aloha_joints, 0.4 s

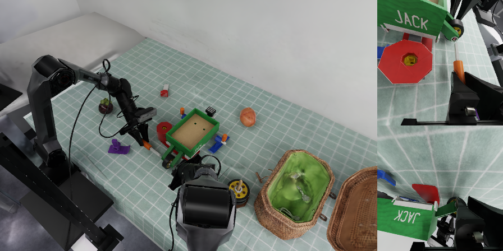R joints 32 98 -38 82 25 48, 240 -43 40, 16 60 -78, -99 6 -15, 20. L joints -4 109 -55 -47 64 115, 256 138 42, -25 -63 -73, -96 6 27, 20. Camera -67 -331 826, 49 38 -79, 61 -79 -1
[-0.066, 1.910, -0.952, -0.821, 1.117, 2.009, 0.20, 0.555, 1.709, -0.656, 1.429, 0.438, 0.830, 0.21]

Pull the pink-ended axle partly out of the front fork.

[-0.095, 1.913, -0.969, -0.821, 1.111, 1.984, 0.08, 0.570, 1.735, -0.675, 1.487, 0.428, 0.775, 0.20]
